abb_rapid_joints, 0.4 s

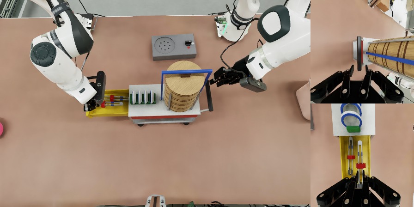R joints 3 15 23 -112 -3 129 -63, 556 -255 213, 2 6 -100, 100 3 3, 16. L joints -14 -4 -3 -135 -45 133 13, 481 278 254, 2 -56 -83, 2 -83 56, 45. Camera 829 27 933, -35 -2 -94, 0 100 -2
T_ROB_R: MoveAbsJ [2.9,14.7,23.1,-111.9,-3.4,129.1,-63.5], vmax, fine, tool0;
T_ROB_R: g_MoveTo 16.2;
T_ROB_L: MoveAbsJ [-14.4,-4.1,-2.7,-134.5,-45.1,132.7,12.6], vmax, fine, tool0;
T_ROB_L: g_MoveTo 44.8;

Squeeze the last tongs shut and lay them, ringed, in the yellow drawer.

T_ROB_R: MoveAbsJ [11.4,23.0,20.4,-101.7,-14.9,120.9,-52.3], vmax, fine, tool0;
T_ROB_R: g_MoveTo 0.0;
T_ROB_L: MoveAbsJ [-15.3,0.5,-4.7,-134.5,-49.8,137.2,15.7], vmax, fine, tool0;
T_ROB_L: g_MoveTo 45.1;
